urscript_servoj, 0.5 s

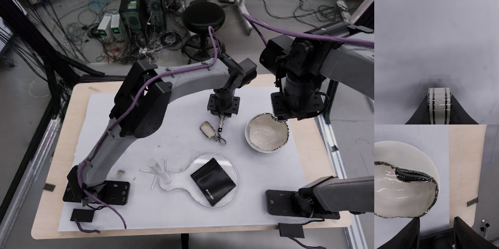R joints 27 86 72 -85 17 28, 215 -255 165, -1 -33 -94, 2 -94 33, 32. L joints -52 142 120 -64 6 -41, 292 -89 15, -4 -11 -99, -19 -97 12, 13. Camera -35 7 616, 43 5 -90, 6 -100 -3
servoj([0.4795, 1.5038, 1.2554, -1.4868, 0.2959, 0.4820]) # right
rq_move(165) # right
servoj([-0.9056, 2.4853, 2.0893, -1.1097, 0.1000, -0.7143]) # left
rq_move(218) # left

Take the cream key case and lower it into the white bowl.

rq_move(163) # right
servoj([-0.9052, 2.4750, 2.2109, -1.2471, 0.0943, -0.7109]) # left
rq_move(255) # left
